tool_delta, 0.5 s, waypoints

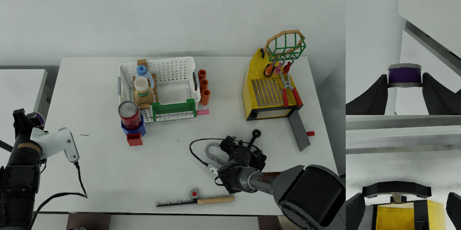R 221 831 292, 39 68 62, -84 -1 54, 86. L -364 598 276, -33 53 78, 7 84 -54, 36. Camera 854, -2 90 44, 100 3 0

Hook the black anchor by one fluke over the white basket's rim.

R498494496502502501501 L500500500500500500489
